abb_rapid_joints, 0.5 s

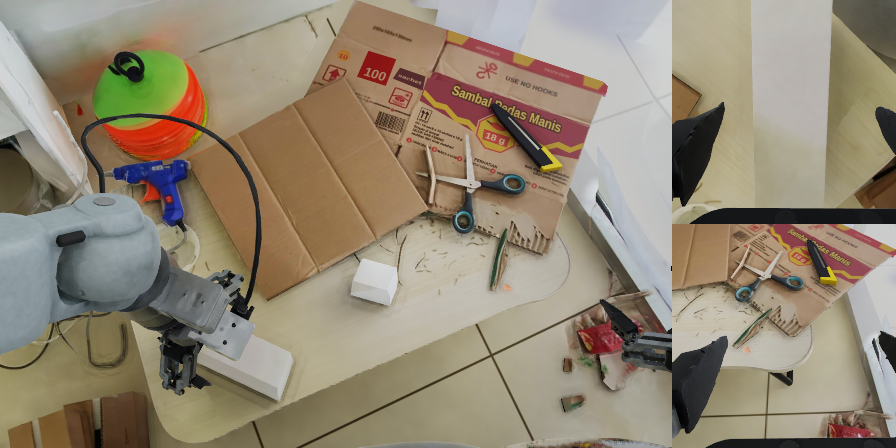R joints -107 81 72 135 13 -35 -47, 302 -321 172, 78 26 -57, 28 -96 -4, 92. L joints 134 41 -72 -113 -26 13 44, 309 157 73, -14 -22 -96, -84 54 0, 92. Camera 131 47 982, 34 -4 -94, -13 -99 0
T_ROB_R: MoveAbsJ [-106.5,80.6,72.0,135.0,12.8,-34.6,-47.0], vmax, fine, tool0;
T_ROB_R: g_MoveTo 92.2;
T_ROB_L: MoveAbsJ [134.3,41.4,-71.8,-112.6,-25.5,12.7,43.9], vmax, fine, tool0;
T_ROB_L: g_MoveTo 92.2;

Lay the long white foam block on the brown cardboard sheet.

T_ROB_L: MoveAbsJ [136.7,42.9,-71.9,-111.3,-25.2,12.9,42.1], vmax, fine, tool0;
